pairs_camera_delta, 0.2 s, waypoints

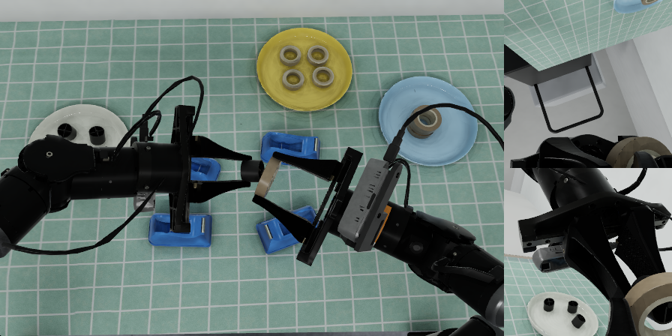R 28 16 610, -90 -42 11, 42 -91 1, 50. L -17 3 620, 91 3 42, 4 -100 0, 24. Camera 858, 3 -35 -93

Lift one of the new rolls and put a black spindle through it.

R: position x=-1 y=-6 z=-1 rotation rx=+0.5 ry=+0.0 rz=+0.2 grip=-6 | L: position x=+0 y=+0 z=+0 grip=-5
